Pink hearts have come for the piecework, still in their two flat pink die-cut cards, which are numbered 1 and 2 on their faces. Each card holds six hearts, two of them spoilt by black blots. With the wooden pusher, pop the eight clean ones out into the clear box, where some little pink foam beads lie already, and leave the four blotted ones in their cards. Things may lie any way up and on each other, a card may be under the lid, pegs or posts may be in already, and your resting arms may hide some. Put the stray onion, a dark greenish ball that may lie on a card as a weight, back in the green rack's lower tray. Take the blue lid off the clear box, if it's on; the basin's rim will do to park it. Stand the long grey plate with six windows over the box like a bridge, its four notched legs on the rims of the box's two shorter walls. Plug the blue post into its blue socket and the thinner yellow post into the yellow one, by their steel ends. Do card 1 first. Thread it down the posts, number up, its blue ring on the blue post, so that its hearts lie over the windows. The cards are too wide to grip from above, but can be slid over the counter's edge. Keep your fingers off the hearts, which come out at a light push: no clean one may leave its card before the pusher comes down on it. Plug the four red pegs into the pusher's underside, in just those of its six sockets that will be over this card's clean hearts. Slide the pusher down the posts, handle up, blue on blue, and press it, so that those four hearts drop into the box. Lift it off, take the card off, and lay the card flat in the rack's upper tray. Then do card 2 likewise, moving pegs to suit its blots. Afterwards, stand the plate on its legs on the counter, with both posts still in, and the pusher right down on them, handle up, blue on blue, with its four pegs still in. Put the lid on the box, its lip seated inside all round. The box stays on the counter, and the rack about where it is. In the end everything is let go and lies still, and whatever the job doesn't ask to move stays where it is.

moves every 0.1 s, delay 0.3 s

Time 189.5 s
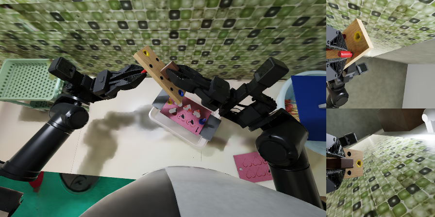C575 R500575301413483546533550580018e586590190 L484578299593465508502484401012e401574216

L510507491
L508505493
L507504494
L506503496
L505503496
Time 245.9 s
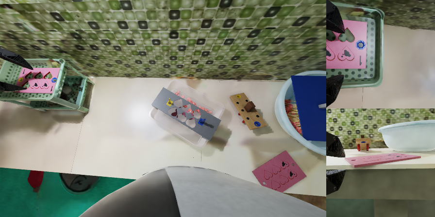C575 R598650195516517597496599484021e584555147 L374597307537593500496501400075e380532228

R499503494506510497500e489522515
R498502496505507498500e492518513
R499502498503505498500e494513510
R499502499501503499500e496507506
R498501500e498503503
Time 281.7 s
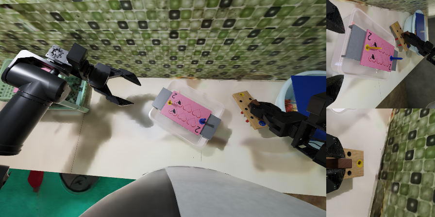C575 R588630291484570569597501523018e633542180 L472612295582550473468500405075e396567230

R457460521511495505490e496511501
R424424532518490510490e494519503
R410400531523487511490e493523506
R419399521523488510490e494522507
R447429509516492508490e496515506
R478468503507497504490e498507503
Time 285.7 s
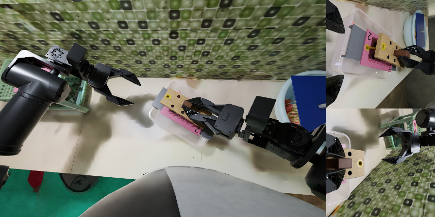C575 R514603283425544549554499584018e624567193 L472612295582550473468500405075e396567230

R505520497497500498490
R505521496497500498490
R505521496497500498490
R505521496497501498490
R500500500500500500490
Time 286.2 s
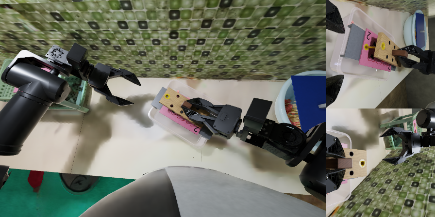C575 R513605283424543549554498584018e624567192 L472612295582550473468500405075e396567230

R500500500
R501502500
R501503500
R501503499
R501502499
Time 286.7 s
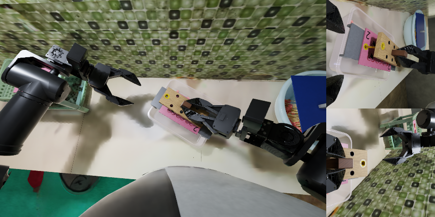C575 R513605284424542549554498584018e624567192 L472612295582550473468500405075e396567230

R501501500
R501500500
R501500500
R501499500
R501498500499500499490
R501497500499500498490
R500497502
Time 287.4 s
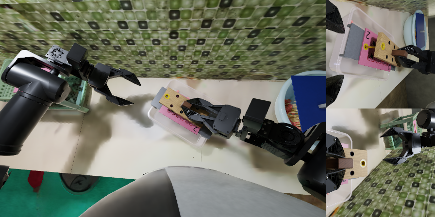C575 R513605283424543549554499584018e624567193 L472612295582550473468500405075e396567230

R500497502499501498490
R500497501498501498490
R500495501498500498490
R501496502e503500510
R500495503500500498490e503500510
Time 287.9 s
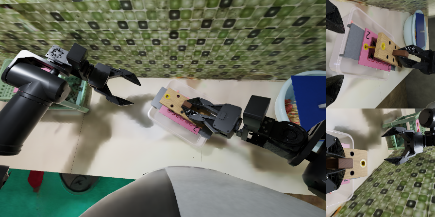C575 R513605283426547548554499584018e624568195 L472612295582550473468500405075e396567230

R500498501499500497490
R499494501499500498490
R499495501
R500495503499501499490
R501497502498501498490
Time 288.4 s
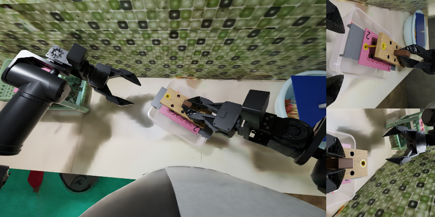C575 R513604283428552546553500585018e623570199 L472612295582550473468500405075e396567230

R500494503499500498490e500503513
R501495503e502500512
R501498502
hold
hold
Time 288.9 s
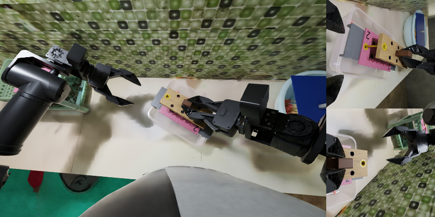C575 R513602284429555545554501584018e622572202 L472612295582550473468500405074e396567230

hold
R501502501
R501502500
R501504500
R501505499
R501505498
R501505498
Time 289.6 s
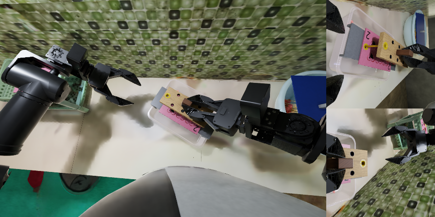C575 R513602284429554545554500584018e623571203 L472612295582550473468500405074e396567230

R501505499e506494504
R501505499e506494505
R501505500
R501504500
R501504501
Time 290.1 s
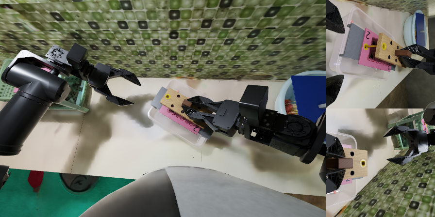C575 R514603283429555545554500584018e624570203 L472612295582550473468500405074e396567230

R501504500
R500505499
R500505499e504496504
R501504499e505495505
R502504500
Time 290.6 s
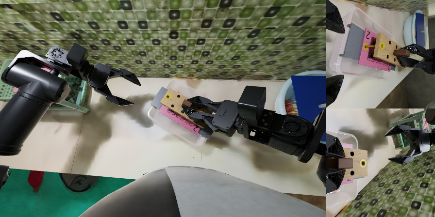C575 R514604284429554545554500584018e625569204 L472612295582550473468500405074e396567230

R501504501
R501505500
R500505500
R500504499
R500502499
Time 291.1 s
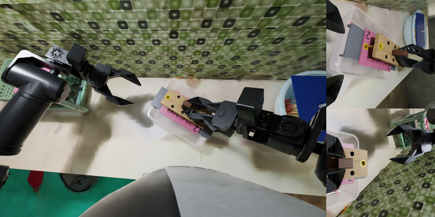C575 R514606284429554545554500584018e626568204 L472612295582550473468500405074e396567230

Re503497503
Re503497503
R501502501
R501502500
hold
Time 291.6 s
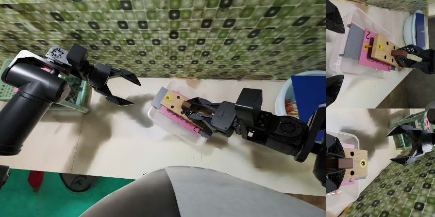C575 R513606283429555545554500584018e626567205 L472612295582550473468500405074e396567230

hold
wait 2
R501502501
R501503501
R500504500500501499490
R499504499
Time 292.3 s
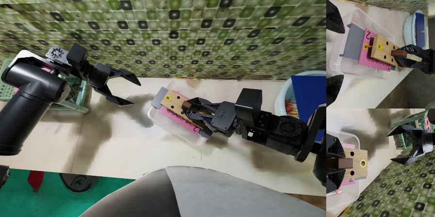C575 R514607283429555545554500584018e627567205 L472612295582550473468500405074e396567230

R498502499
R499501500e503496502
R500502500e504496503
R501504500
R500503500
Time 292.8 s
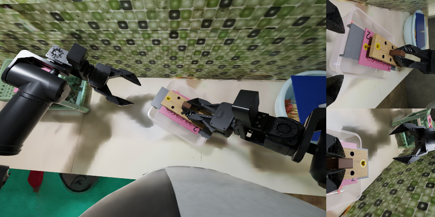C575 R514608283430555546555500584018e626567205 L472612295582550473468500405074e396567230

R500503500
R499503500
R500504500
R499503499
R500504499
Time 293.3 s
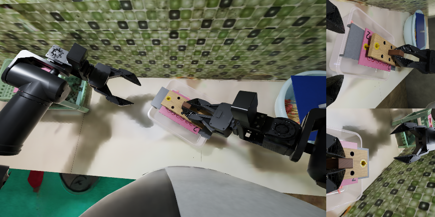C575 R514610284431555546555499584018e627566205 L472612295582550473468500405074e396567230

R500505499
R501506499
R502507500e503497503
R502508500e503496503
R503508500
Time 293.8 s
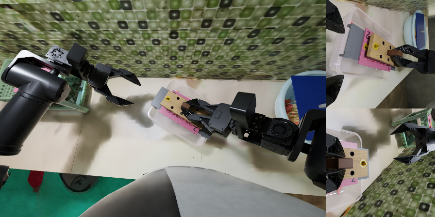C575 R513610284430554546554500584018e627566205 L472612295582550473468500405074e396567230

R501506499
R501505499
R501505499
R500505499
R500505498
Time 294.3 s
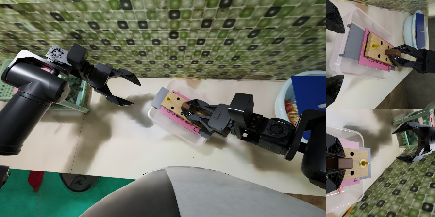C575 R514612284430555546555499584018e628566206 L472612295582550473468500405074e396567230

R499504498
R499503499
R499503499
R499503499
R499503499
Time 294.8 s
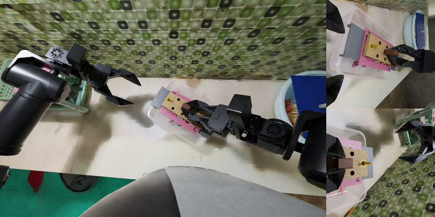C575 R514614284431555546555499584018e628566206 L472612295582550473468500405074e396567230

R499504499
R499503499
R499503499
R499502499
hold
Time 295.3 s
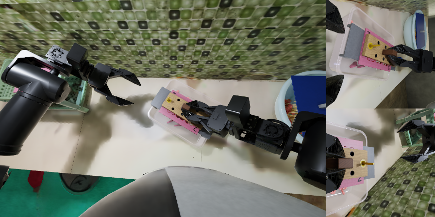C575 R514616284431555546555499584018e627566205 L472612295582550473468500405074e396567230

hold
hold
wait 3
R500491500
R500482500
R499475502
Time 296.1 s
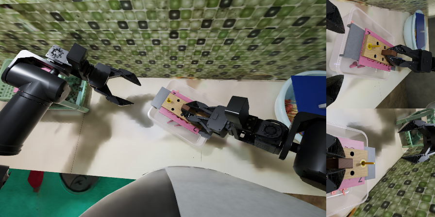C575 R514616283430555546555500584018e627566206 L472612295582550473468500405074e396567230

R500474503
R500473504
R500472504
R500465504
R500458504e501499517
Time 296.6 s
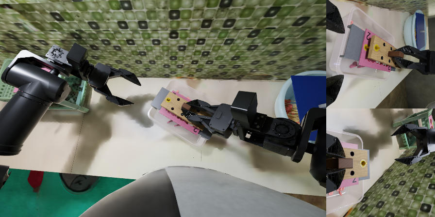C575 R514607282430556544554501584018e628566208 L472612295582550473468500405074e396567230

R500470506503500501490e502498513
R502487507504500500490
R502499501
hold
hold
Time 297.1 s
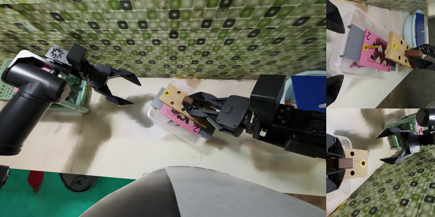C575 R514595283430555545554500584018e628566212 L472612295582550473468500405074e396567230

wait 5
R500499502e499502499
R501498506500503503490e496504493
R504496511500506506490e494507482
R510500515499508506490e490509473
R518503518499511507490e487509466
R527507520499514507490e485506457
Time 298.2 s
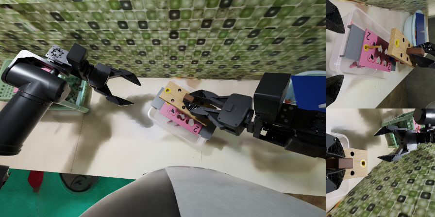C575 R514593286430552549558501582018e626567207 L472612295582550473468500405074e396567230

R538515516497515504490e483502452
R548521512497516502490e482497449
R556526507497517500490e482490447
R561532497496516497490e482484448
R561533490496514494490e483479452
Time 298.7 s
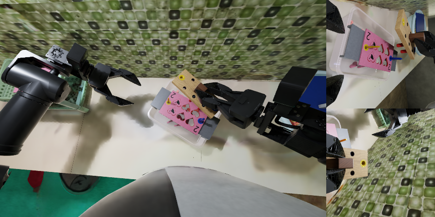C575 R529595296438545564575507566018e620568188 L472612295582550473468500405074e396567230

R558532484495511493490e484478459
R550528481495509493490e487478467
R540522482496507494490e490481475
R524514486497504496490e494488485
R510507494498502498490e497496494
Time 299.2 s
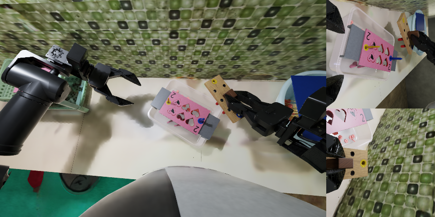C575 R558609292459554574588502548018e612561166 L472612295582550473468500405074e396567230

R502502499
hold
hold
hold
L503499500e501500501
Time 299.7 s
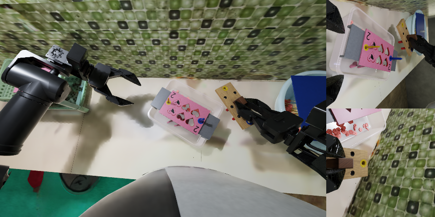C575 R564613289464557573589499545018e610556161 L472612295582550473468500405074e396567231

L512497502e502501505
L525495503499501499500e505503510
L537492503499502498500e508504516
L548489501499503498500e510504521
L555487498499504499500e511503525
L560486494500505500500e513501529
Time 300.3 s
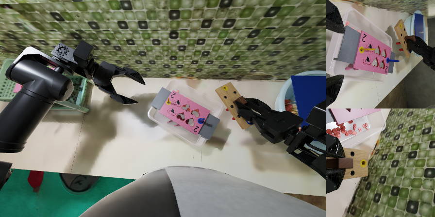C575 R564613289464557574590500544018e610556161 L480611296582549472468499405074e398567235

L561486489501506502500e514499532
L560488483501507504500e516496535
L556491477502508506500e516492537
L549496473503508509500e517488538
L540501470505508511500e517485537
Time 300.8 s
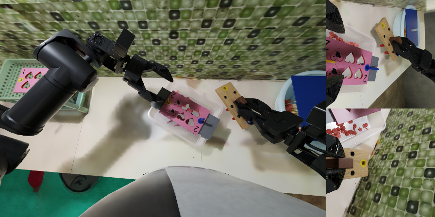C575 R564613289464557574590500544018e610556161 L509605294579551466462497407074e404567249

L529507469507508512500e516481536
L517513470508507514500e515478534
L505517474509507516500e514476531
L495518478510507516500e514475528
L487519485511505515500e511474524
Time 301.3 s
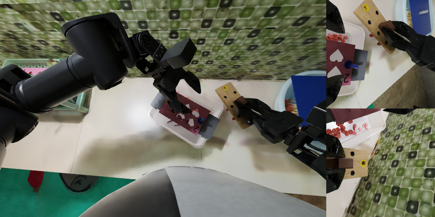C575 R564613289464557574590500544018e610556161 L526607282565567464454496411074e410560265

L482518490511504514500e509475520
L479516494510504513500e508477517
L480513497508504510500e507481513
L484509500506503508500e505486509
L490505500504501505500e504492505
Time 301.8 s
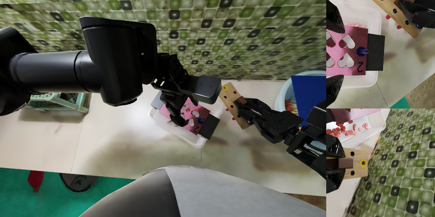C575 R564613289464557574590500544018e610556161 L520617275539589475448499414074e416548277

L497501500e502496502
hold
hold
hold
hold
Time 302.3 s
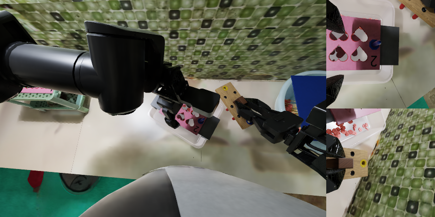C575 R564613289464557574590500544018e610556161 L516620275532593480447500415074e419544281

L508505495
L514510491
L514511489
L508507494
L505507496
L504509498
L504510497
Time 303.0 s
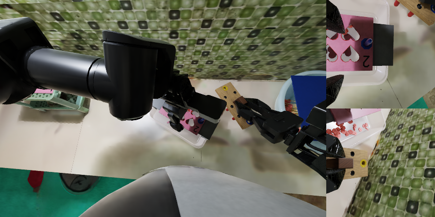C575 R564613289464557574590500544018e610556161 L520623272532593480446500416074e423547282

L503508498
L503506498500499500500
L503506499
L503506499
L502505500
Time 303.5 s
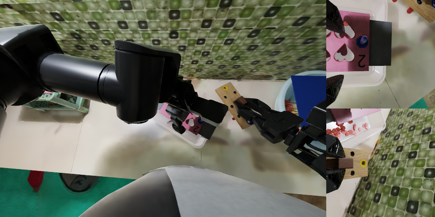C575 R564613289464557574590500544018e610556161 L522627271532593480447500415074e425549282

L502505499
L502503500500500500460
L501502500500500500460
L500501501500500500460
L500501501500500500460
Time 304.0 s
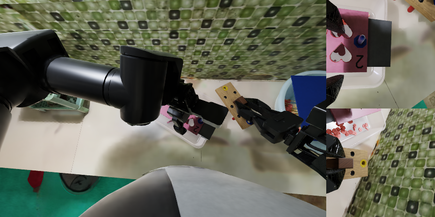C575 R564613289464557574590500544018e610556161 L523629270532593480447500415068e426551281

L500501501500500500460
hold
hold
hold
hold
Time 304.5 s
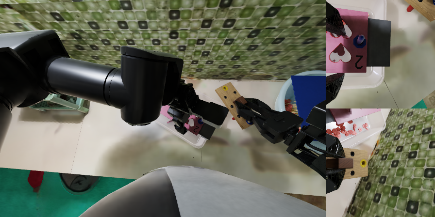C575 R564613289464557574590500544018e610556161 L523629270532593480447500415068e426550282

L500494501
L500487501
L501481501
L502480501
L502481500
L502481500
L502479500
L502478501
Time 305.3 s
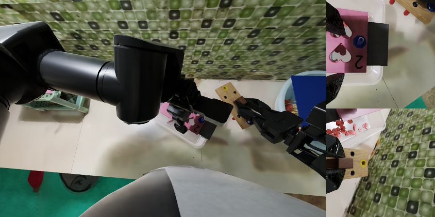C575 R564613289464557574590500544018e610556161 L523623270531593480447500415068e426549283

L502474500
L502471500
L503481501
L503492501e502493503
L501498499e501495502
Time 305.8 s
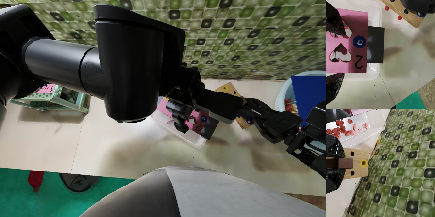C575 R564613289464557574590500544018e610556161 L522611270531593480447499415068e427545284

L501498501
hold
hold
L502498501499499499490e500501500
L505495501498498497490e497505497
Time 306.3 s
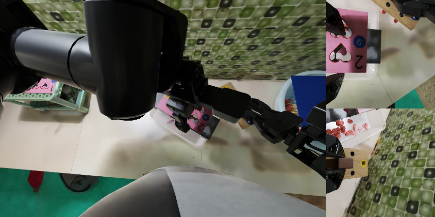C575 R564613289464557574590500544018e610556161 L523609270532593480447500415068e427544285

L508491504496497495490e493509494
L511486506494496492490e489513490
L511482511493494490490e484517486
L508479515492493488490e480519481
L503477522491492487490e477520477
L494478529492491488490e474519473
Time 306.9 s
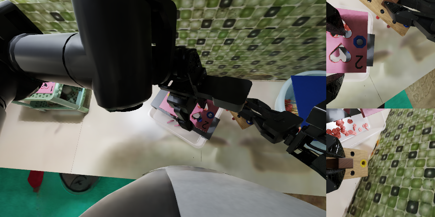C575 R564613289464557574590500544018e610556161 L527604272542587474451498413068e422548281

L484480534494490488490e473517470
L474482536495490489490e471515466
L462487539496490492490e471511464
L451491539498491494490e471507463
L441495535500491497490e470502461
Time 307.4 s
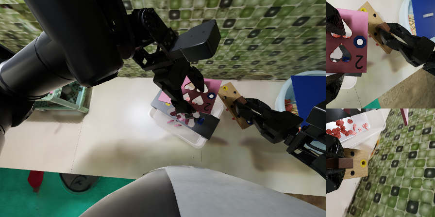C575 R564613289464557574590500544018e610556161 L522593285564572471463496407068e410556267

L433498530501492500490e471497461
L428500524502494502490e473492463
L425501519502495505490e475488466
L425501513502496508490e478484470
L429499508503498509490e480482473
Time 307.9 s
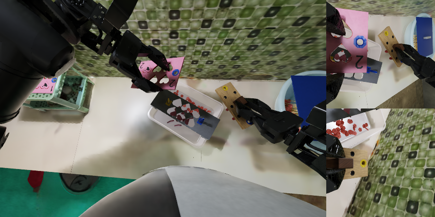C575 R564613289464557574590500544018e610556161 L493590300570569479473498404068e396557249

L433497503503500510490e483480477
L439496500502501510490e485480481
L446495499502501510490e488481485
L454494498502501510490e491483488
L464494497501502508490e493485492
